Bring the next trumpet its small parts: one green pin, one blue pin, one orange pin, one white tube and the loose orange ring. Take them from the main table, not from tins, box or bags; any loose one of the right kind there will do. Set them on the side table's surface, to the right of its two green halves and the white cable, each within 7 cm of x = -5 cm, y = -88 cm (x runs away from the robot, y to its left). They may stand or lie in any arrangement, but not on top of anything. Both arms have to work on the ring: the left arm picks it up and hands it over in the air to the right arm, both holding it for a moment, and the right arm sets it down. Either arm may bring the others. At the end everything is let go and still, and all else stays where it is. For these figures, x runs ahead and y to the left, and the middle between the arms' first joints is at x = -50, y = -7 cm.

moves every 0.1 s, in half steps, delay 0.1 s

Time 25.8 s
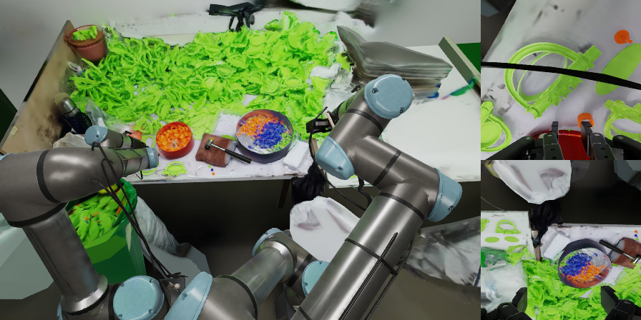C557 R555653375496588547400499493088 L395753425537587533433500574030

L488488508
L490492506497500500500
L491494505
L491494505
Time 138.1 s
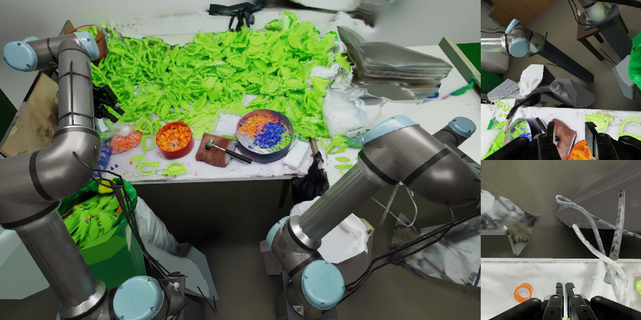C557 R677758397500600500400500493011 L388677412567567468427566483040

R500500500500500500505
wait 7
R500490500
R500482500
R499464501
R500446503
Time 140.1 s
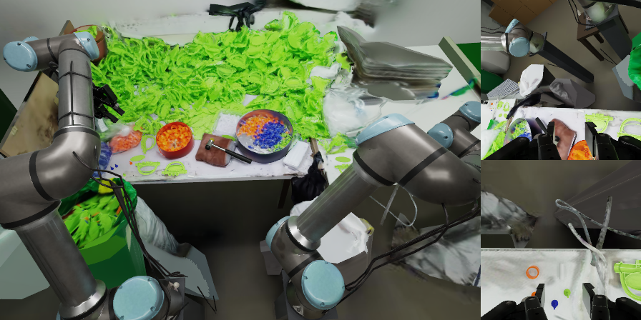C557 R677741400499600500400499493055 L388677412567567468427566483040

R497422545501500499509
R497424548501500499509
R498442537
R497458527
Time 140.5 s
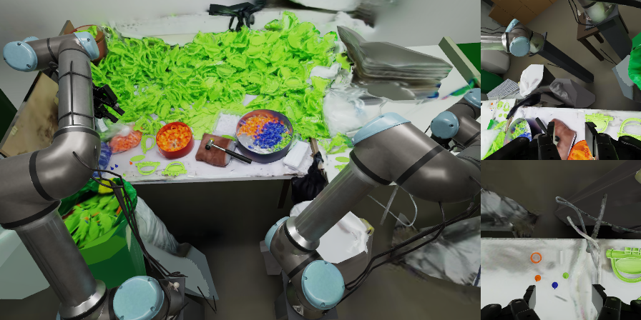C557 R677732405500600500400500493070 L388677412567567468427566483040

R499474517
R499484508
R500490506
R500494503
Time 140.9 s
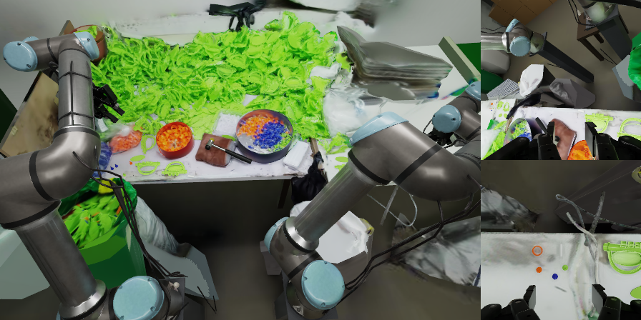C557 R677729407500600500400500493070 L388677412567567468427566483040

R500496503
hold
hold
hold
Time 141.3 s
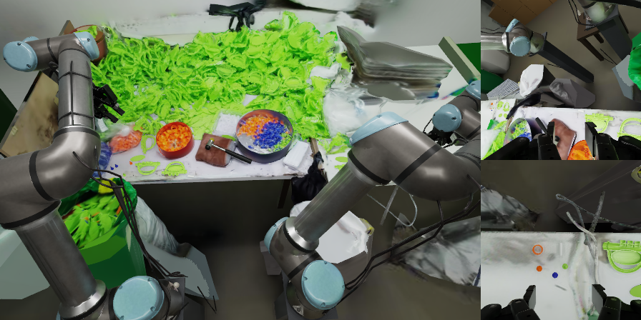C557 R677728408500600500400500493070 L388677412567567468427566483040

hold
hold
hold
hold
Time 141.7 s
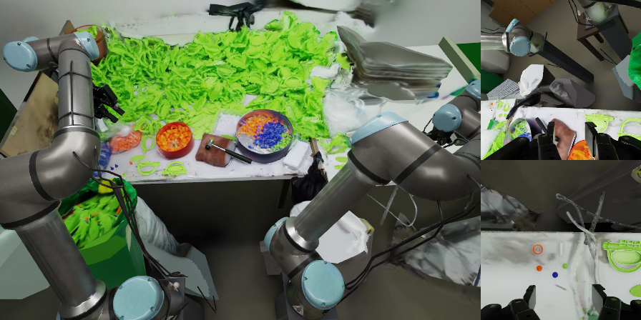C557 R677728408500600500400500493070 L388677412567567468427566483040

hold
hold
hold
hold
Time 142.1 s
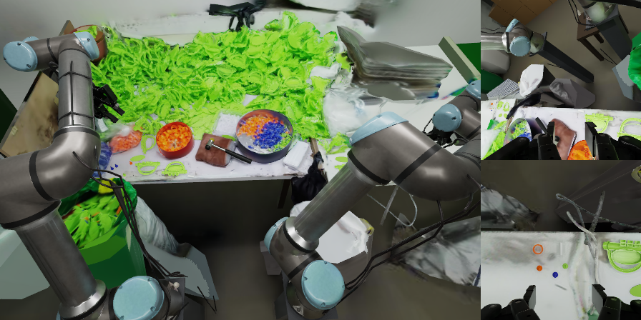C557 R677728408500600501400500493070 L388677412567567468427566483040

hold
hold
hold
hold
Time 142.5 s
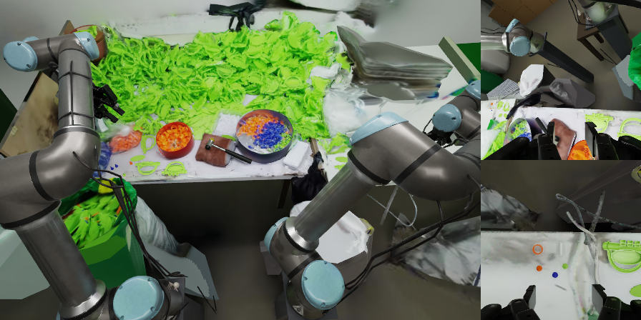C557 R677728408500600500400500493070 L388677412567567468427566483040

done
